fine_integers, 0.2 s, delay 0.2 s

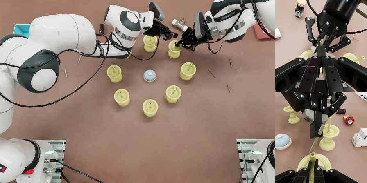R 544 -148 94, 1 79 -61, 100 -1 0, 8. L 550 -125 165, 2 -85 -52, -89 -26 38, 3. Camera -36 21 1051, 32 4 -95, 0 -100 -4
54392,-14838,9399,-16882,-16711,-8302,797,55008,-12469,16502,18823,-11267,6607,263

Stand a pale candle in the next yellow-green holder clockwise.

54395,-14757,9101,-16902,-16701,-8240,0,55052,-12379,15696,18838,-11278,6603,0
